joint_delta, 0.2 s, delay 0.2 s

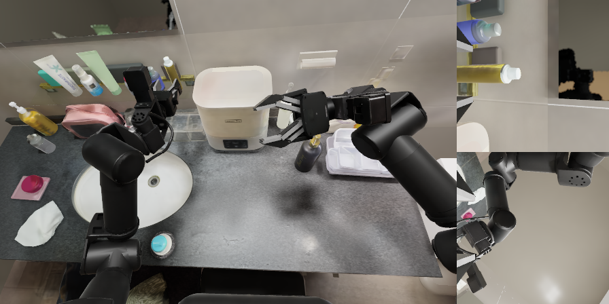R joints -52 -41 45 -98 -46 -22 65, 396 -16 440, -28 96 3, 73 20 65, 59. L joints -29 23 -3 -120 44 63 31, 617 257 334, 97 4 -25, 4 -100 0, 49. Camera 153 3 792, 46 11 -88, 6 -99 -10

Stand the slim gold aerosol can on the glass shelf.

done
